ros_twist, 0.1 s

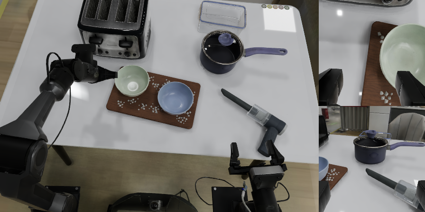R 181 -272 176, 99 10 -13, 10 -99 4, 87. L 422 209 137, 46 -18 -87, -10 -98 15, 52. Camera -4 5 873, 40 0 -92, 4 -100 2

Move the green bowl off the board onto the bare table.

right_twist: {linear: {x: 0.000, y: 0.000, z: 0.000}, angular: {x: 0.00, y: 0.00, z: 0.00}}
right_gripper: {position: 0.087}
left_twist: {linear: {x: 0.023, y: -0.010, z: -0.017}, angular: {x: -0.04, y: 0.04, z: -0.01}}
left_gripper: {position: 0.046}
